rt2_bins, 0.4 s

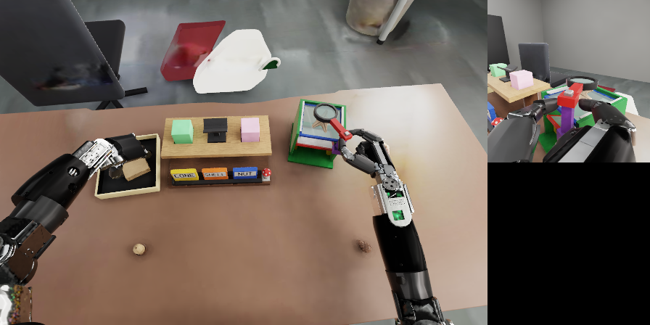R 442 -314 151, 80 59 1, 59 -80 -1, 25, tips 15 26 148, 1 72 145, -6 34 78, -21 38 75, -39 42 75. L 498 252 23, 24 19 -95, 62 -78 0, 75, tips -46 -4 141, -35 91 137, -20 31 71, -5 35 68, 12 40 69. Camera 134 -23 667, 46 -6 -89, -12 -99 0

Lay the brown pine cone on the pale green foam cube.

0 105 112 135 126 129 129 132 128 123 129 128 133 129 128 128 128 128 128 128 128 128 128 116 123 165 130 127 125 27 128 125 128 128 131 127 128 128 128 128 128 128 128 128 128
